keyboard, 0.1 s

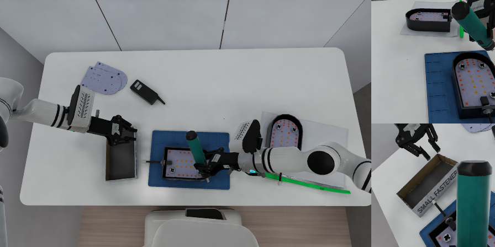R 25 716 95, -74 67 7, 48 44 76, 32. L -187 711 178, 71 71 -5, -6 0 -100, 21. Camera 852, -3 96 29, 100 3 0

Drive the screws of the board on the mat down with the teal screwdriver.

R> d8 f2 w1 k3 e1 l2 x32 L> d1 s1
